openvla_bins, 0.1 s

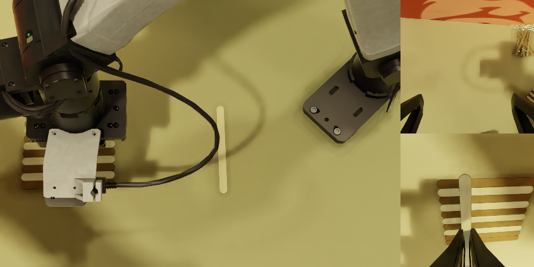R -134 4 734, -7 34 94, -100 1 -7, 8. L -453 75 429, -33 -4 94, 71 -66 22, 98. Camera 737, 0 -33 -94

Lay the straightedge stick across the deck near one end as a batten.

129 128 129 128 129 127 11 128 128 128 128 128 128 255
